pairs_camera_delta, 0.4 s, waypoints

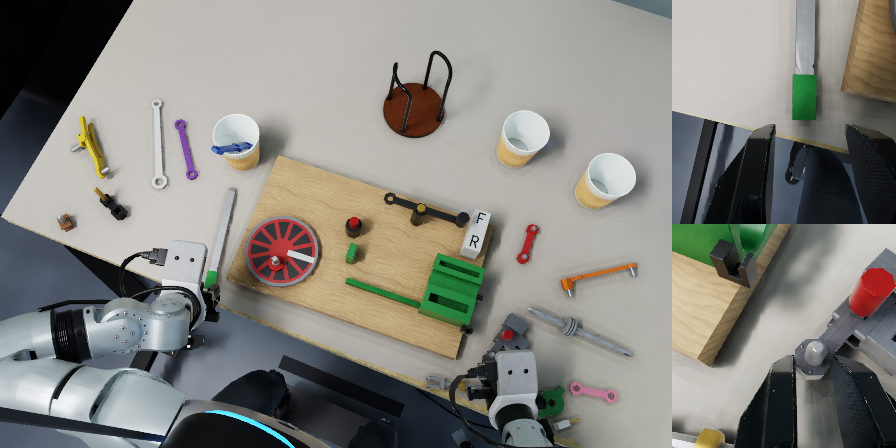R 226 199 904, -5 -51 86, 100 -7 2, 16. L -195 94 912, 7 -18 98, 99 13 -5, 34. Camera 944, 0 -33 -94

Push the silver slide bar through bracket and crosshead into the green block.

R: position x=-4 y=-7 z=-19 rotation rx=-0.1 ry=+0.2 rz=-0.2 grip=-16 | L: position x=+0 y=+0 z=+0 rotation rx=+0.0 ry=-0.1 rz=+0.0 grip=+1
